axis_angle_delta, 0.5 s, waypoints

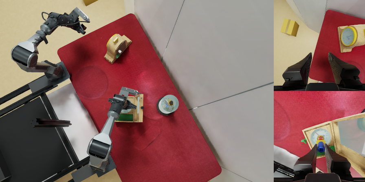R 273 -76 119, 5 0 -100, 71 -71 4, 19. L 274 456 203, 42 13 -90, 29 -96 0, 51. Camera 283 -223 1397, 8 14 -99, 88 -48 0

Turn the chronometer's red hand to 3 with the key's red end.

right position: 0.0 0.0 -0.2; rotation: -0.02 0.34 0.94 7.3; gripper: 1.7
left position: 0.1 0.0 -0.1; rotation: -0.41 0.27 -0.87 0.7; gripper: 5.0
